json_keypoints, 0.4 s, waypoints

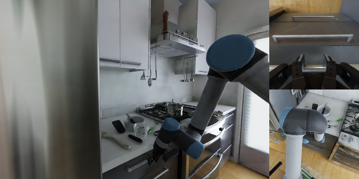R 469 407 -89, 39 11 -92, -26 96 0, 43. Camera -65 718 379, 94 -34 -7, -34 -94 0
{"arm": {"points": [422.7, 394.1, 20.5, 477.4, 376.6, -89.6, 460.7, 437.8, -89.3]}}

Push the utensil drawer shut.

{"arm": {"points": [429.6, 394.9, 21.4, 484.5, 377.1, -88.5, 468.0, 438.5, -88.3]}}
